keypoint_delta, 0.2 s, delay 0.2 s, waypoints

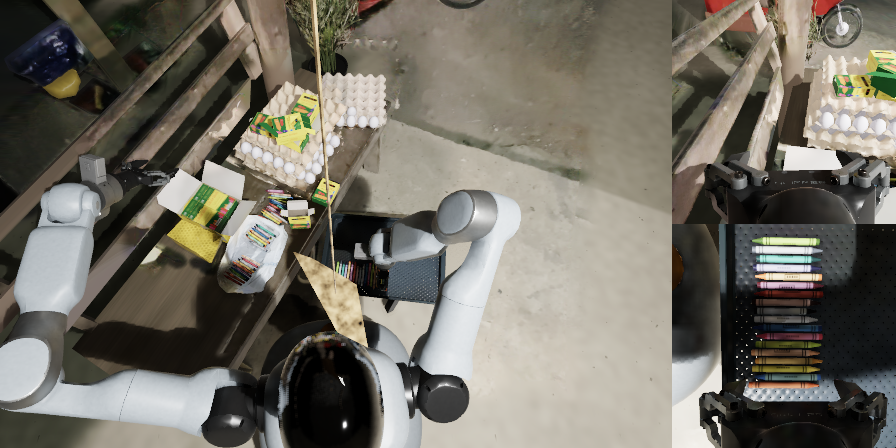R 145 1193 376, 9 100 4, 14 -5 99, 102. L -520 835 599, 26 58 77, 95 -2 -30, 102. Camera 1156, -2 90 43, 100 2 0

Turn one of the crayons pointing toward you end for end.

R503519499501500499501500499
